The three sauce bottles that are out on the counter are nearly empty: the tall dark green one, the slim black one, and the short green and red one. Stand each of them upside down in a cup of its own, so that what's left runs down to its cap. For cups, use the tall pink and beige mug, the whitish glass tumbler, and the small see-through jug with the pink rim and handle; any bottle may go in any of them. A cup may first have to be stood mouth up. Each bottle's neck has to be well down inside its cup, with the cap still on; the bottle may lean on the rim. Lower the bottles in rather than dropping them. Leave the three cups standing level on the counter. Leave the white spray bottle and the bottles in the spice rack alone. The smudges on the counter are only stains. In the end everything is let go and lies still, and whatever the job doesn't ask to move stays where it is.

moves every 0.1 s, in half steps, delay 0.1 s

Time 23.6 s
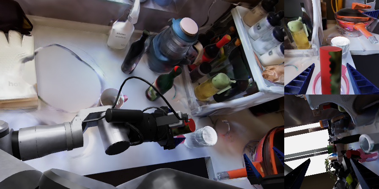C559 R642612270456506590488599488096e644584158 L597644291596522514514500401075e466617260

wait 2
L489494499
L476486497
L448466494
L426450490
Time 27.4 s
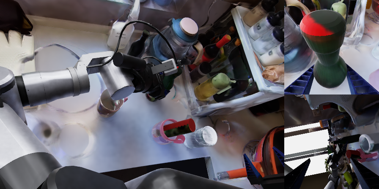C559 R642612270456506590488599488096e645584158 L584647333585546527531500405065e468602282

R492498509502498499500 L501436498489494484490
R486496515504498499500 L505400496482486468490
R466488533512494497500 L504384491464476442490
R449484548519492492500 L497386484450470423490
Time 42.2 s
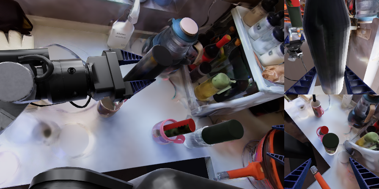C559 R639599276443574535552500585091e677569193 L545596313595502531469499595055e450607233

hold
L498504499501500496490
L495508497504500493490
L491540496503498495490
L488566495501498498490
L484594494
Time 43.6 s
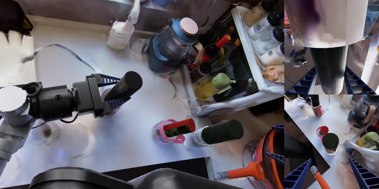C559 R639599276443574535552500585091e677569193 L539628312595498532468497595055e463618226

L501508496499502498529
L503504495498502501524
L501510496499502502506
L501510496
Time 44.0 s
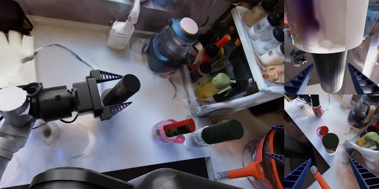C559 R639599276443574535552500585091e677569193 L539627312595496531469497595082e463619227

L501510496
L501506496
L499504498
hold
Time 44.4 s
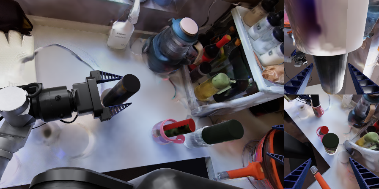C559 R639599276443574535552500585091e677569193 L539628311595497531469497595082e463619227

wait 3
L491502496
L481502493
L457500488
L441500484
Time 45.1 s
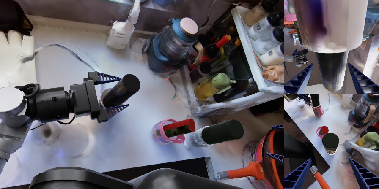C559 R639599276443574535552500585091e677569193 L536629309595497530470497595082e462618226

L449504490
L465502494
L482500497
L494500500
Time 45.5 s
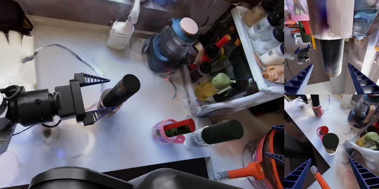C559 R639599276443574535552500585091e677569193 L528629307595497530470498595082e460616224

hold
hold
hold
hold
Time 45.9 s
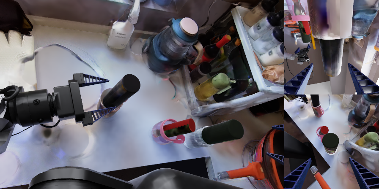C559 R639599276443574535552500585091e677569193 L528629307595497530470498595082e460615224

hold
hold
hold
hold
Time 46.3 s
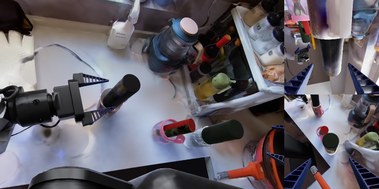C559 R639599276443574535552500585091e677569193 L528629307595497531469497595082e460615224

hold
hold
hold
hold
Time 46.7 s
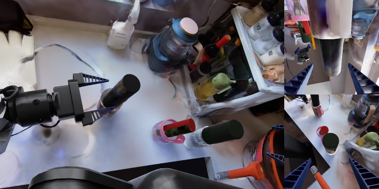C559 R639599276443574535552500585091e677569193 L528629307595497531469497595082e460615224

done
